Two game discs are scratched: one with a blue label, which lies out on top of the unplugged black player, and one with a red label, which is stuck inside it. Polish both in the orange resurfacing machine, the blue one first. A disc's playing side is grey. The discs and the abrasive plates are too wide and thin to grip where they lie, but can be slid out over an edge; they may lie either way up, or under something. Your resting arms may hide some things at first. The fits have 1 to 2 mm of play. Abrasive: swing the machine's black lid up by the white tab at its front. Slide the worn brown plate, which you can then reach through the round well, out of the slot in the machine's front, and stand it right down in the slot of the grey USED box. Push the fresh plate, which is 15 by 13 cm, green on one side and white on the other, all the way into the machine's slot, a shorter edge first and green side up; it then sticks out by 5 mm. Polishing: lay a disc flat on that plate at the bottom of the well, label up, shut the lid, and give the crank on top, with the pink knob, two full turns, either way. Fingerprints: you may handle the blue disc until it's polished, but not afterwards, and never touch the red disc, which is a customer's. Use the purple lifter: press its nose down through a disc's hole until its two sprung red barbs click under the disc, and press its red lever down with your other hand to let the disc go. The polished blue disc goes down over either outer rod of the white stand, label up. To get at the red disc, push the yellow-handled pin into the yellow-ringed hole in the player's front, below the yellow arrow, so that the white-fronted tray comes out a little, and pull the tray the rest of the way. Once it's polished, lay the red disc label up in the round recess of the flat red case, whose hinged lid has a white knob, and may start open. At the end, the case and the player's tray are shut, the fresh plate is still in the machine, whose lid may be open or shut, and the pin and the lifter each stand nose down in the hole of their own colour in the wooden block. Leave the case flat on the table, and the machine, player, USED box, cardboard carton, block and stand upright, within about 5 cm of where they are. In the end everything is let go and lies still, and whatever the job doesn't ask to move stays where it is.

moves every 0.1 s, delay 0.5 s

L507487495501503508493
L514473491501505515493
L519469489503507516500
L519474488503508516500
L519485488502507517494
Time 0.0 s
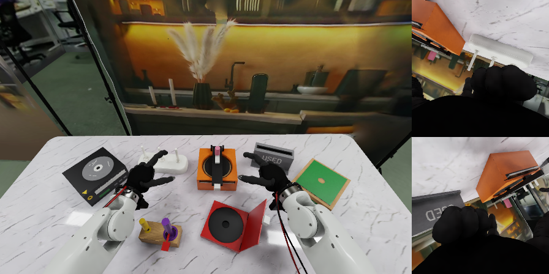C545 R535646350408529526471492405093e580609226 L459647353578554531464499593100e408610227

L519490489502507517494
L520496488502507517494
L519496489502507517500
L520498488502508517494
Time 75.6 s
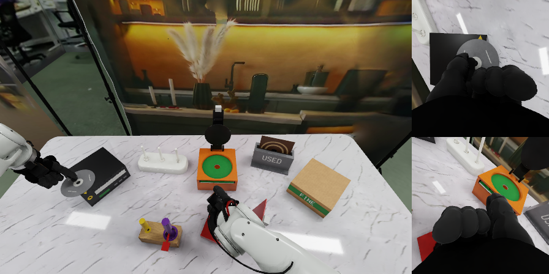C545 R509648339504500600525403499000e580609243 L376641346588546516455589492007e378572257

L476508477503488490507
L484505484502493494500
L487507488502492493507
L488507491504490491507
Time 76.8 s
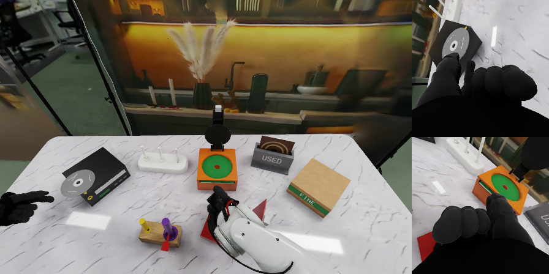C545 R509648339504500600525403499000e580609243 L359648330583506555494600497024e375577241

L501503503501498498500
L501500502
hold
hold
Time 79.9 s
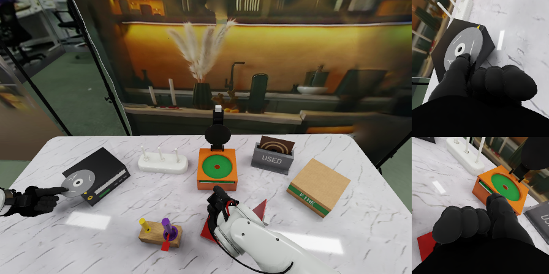C545 R509648339504500600525403499000e580609243 L367651341580500560500600499000e379582246

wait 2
L499488498501500500500
L498476495502500501500
L504469496505502504500
L514468498508504505500
L518471499508505505500
L518473499508505506500
L520472500509505506500
L521471500510505506500
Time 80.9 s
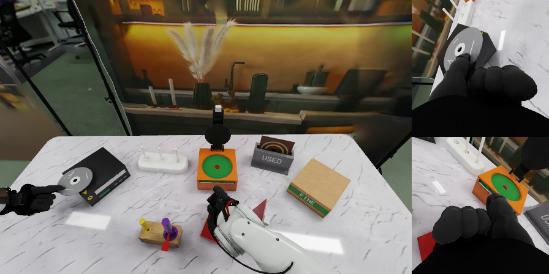C545 R509648339504500600525403499000e580609243 L368643340580499560498600503000e377580240

L524473501512506507500
L527475502513507508500
L521485501509505505500
L522491501510505505500
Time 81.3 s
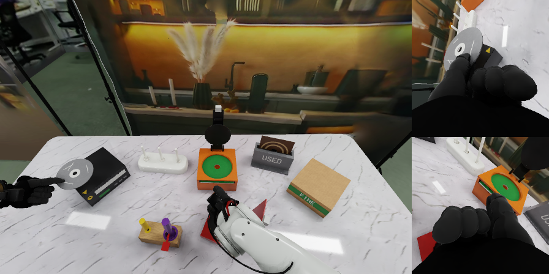C545 R509648339504500600525403499000e580609243 L375632340584499554491598516000e375577230

L527493502514506508500
L533496502515507509500
L533499502515507508500
L534500502515507508500
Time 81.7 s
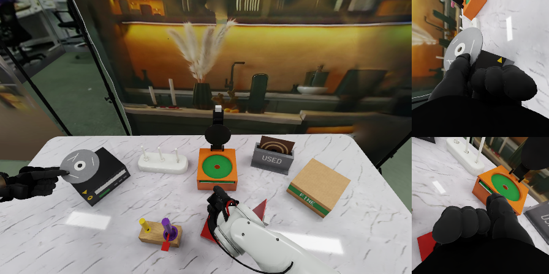C545 R509648339504500600525403499000e580609243 L385622341588499547484593532000e375577224

L534501502514507508500
L534500502514508508500
L533500502515507508500
L533499503515507508500
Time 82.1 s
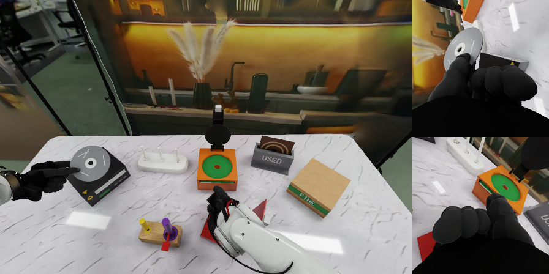C545 R509648339504500600525403499000e580609243 L396620343592502538476581553000e377581220

L534500503515507508500
L533499503515507508500
L534500503515508507500
L533499503515508508500
